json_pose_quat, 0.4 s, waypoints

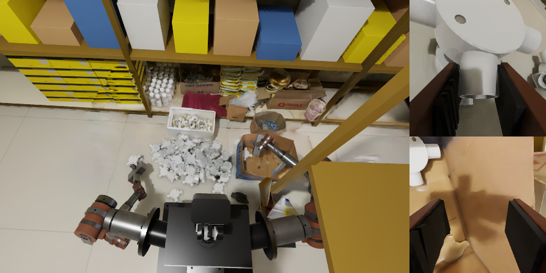R 617 -363 212, 53 -15 -83, 81 -21 55, 41. L 460 521 79, 72 29 -63, 62 -66 41, 23. Camera -89 23 1607, 47 0 -88, 3 -100 2
{"right": {"position": [0.617, -0.363, 0.212], "rotation": [0.231, 0.759, 0.584, 0.174], "gripper": 0.041}, "left": {"position": [0.460, 0.521, 0.079], "rotation": [0.038, 0.804, 0.408, 0.431], "gripper": 0.023}}

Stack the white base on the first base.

{"right": {"position": [0.580, -0.364, 0.060], "rotation": [0.139, 0.751, 0.635, 0.115], "gripper": 0.042}, "left": {"position": [0.458, 0.522, 0.077], "rotation": [0.041, 0.805, 0.404, 0.433], "gripper": 0.000}}
